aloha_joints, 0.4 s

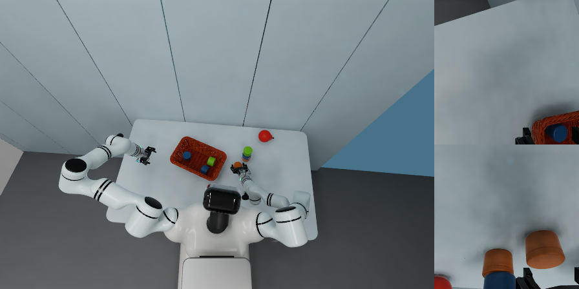R joints 26 103 -157 -83 -27 46 -89, 398 -112 66, 73 17 -66, -23 97 0, 61. L joints -38 -33 -31 -94 -113 40 104, 350 369 233, 27 -13 -96, 86 -41 30, 61. Camera -123 7 1336, 46 1 -89, 6 -100 2
[-0.667, -0.570, -0.543, -1.638, -1.971, 0.699, 1.822, 0.98, 0.450, 1.801, -2.744, -1.449, -0.464, 0.806, -1.549, 0.98]

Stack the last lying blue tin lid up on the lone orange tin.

[-0.667, -0.570, -0.543, -1.638, -1.971, 0.699, 1.822, 1.00, 0.482, 1.777, -2.609, -1.638, -0.159, 0.965, -1.573, 0.92]
